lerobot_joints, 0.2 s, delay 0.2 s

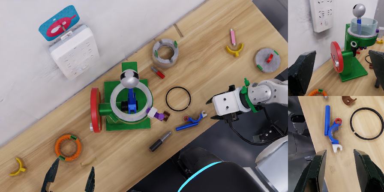R joints -10 -74 55 6 26 -20 20, 159 -192 55, 28 61 -74, 94 -34 7, 33. L joints 22 64 3 -14 -56 -22 -40, 227 167 243, 62 -78 -6, -79 -62 0, 70. Camera 127 59 1050, 17 -12 -98, -60 -80 0
{"right_j1.pos": -10.0, "right_j2.pos": -73.9, "right_j3.pos": 54.6, "right_j4.pos": 5.6, "right_j5.pos": 26.1, "right_j6.pos": -20.0, "right_j7.pos": 20.3, "right_grip.pos": 42, "left_j1.pos": 22.2, "left_j2.pos": 63.8, "left_j3.pos": 3.3, "left_j4.pos": -14.0, "left_j5.pos": -55.9, "left_j6.pos": -22.0, "left_j7.pos": -40.2, "left_grip.pos": 87}

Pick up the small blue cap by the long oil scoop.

{"right_j1.pos": -13.3, "right_j2.pos": -63.9, "right_j3.pos": 56.2, "right_j4.pos": 15.2, "right_j5.pos": 22.1, "right_j6.pos": -20.1, "right_j7.pos": 20.8, "right_grip.pos": 41, "left_j1.pos": 22.2, "left_j2.pos": 63.8, "left_j3.pos": 3.3, "left_j4.pos": -14.0, "left_j5.pos": -55.9, "left_j6.pos": -22.0, "left_j7.pos": -40.2, "left_grip.pos": 88}
